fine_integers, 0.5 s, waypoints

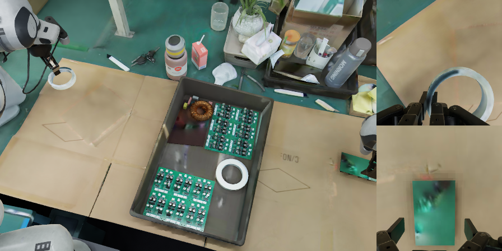R 548 -554 63, 1 1 -100, 100 -10 1, 88. L 593 597 146, 0 -1 -100, -56 -83 1, 10. Camera 76 -46 974, 45 11 -89, 25 -97 0
54826,-55372,6266,-23264,-21089,-229,8766,59308,59677,14579,29977,-9152,4,1034

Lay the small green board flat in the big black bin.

54503,-55403,5735,-23166,-21192,-76,8780,59332,59680,14575,29988,-9156,33,0
